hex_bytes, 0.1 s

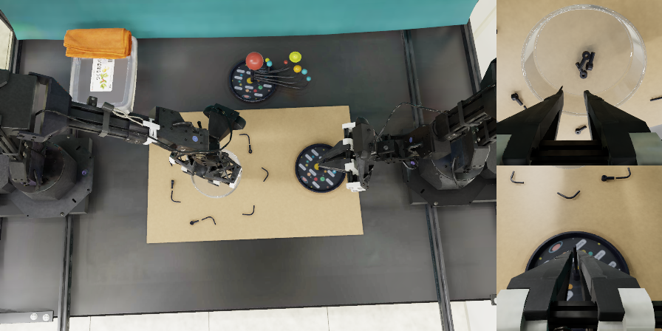R 163 1012 314, -86 51 -1, 0 1 100, 1. L -105 1009 284, -2 100 -1, 92 2 -40, 19. Camera 1066, -1 96 29, 100 1 0

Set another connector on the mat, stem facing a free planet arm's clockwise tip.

800800800800800800FFF8047FD8018007FD7E8B6E
